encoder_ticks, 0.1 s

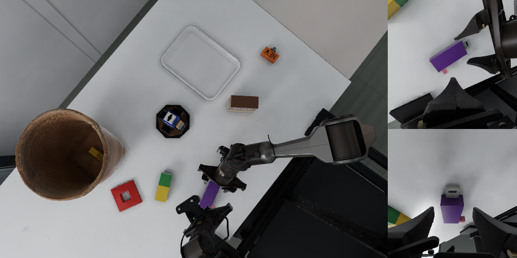R joints 56 115 -68 46 36 91, 192 95 43, -14 48 -86, -96 -26 1, 69. L joints -24 73 -39 -19 58 1, 165 165 117, -5 -26 -96, -27 -93 26, 0. Camera 335 44 938, 5 -6 -100, -77 -64 0
2682,3356,1277,2566,2455,3086,69,1778,2884,1602,1829,2703,2055,0

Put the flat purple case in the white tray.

2691,3374,1274,2595,2432,3071,69,1778,2884,1602,1829,2703,2055,0
